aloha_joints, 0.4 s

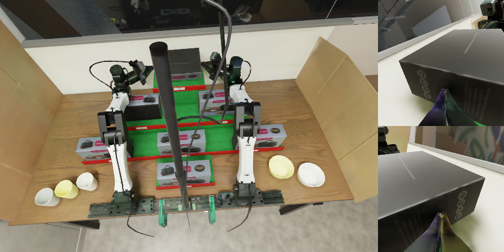R joints -2 135 113 28 -59 -13, 626 -128 303, 54 84 5, 80 -53 29, 0. L joints 2 138 116 34 64 13, 622 130 303, 48 -87 8, -79 -47 -39, 0. Camera -188 -26 972, 54 -1 -84, -6 -100 -3
[0.042, 2.406, 2.030, 0.587, 1.109, 0.233, 0.00, -0.029, 2.358, 1.974, 0.484, -1.034, -0.235, 0.00]

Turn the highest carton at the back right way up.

[0.004, 2.401, 2.062, 0.575, 1.159, -0.836, 0.00, 0.005, 2.343, 1.987, 0.465, -1.078, 0.781, 0.00]
